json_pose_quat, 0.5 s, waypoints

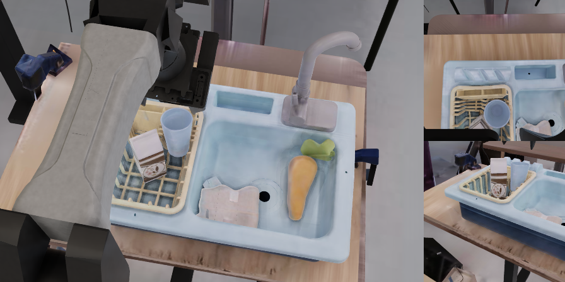R 416 -2 180, 45 0 -90, -1 -100 -1, 69. Camera 8 -143 786, 51 10 -85, 19 -98 0
{"arm": {"position": [0.416, -0.002, 0.180], "rotation": [0.001, -0.973, 0.006, -0.229], "gripper": 0.069}}

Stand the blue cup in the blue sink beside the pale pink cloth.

{"arm": {"position": [0.411, -0.005, 0.159], "rotation": [-0.007, -0.984, 0.000, -0.180]}}
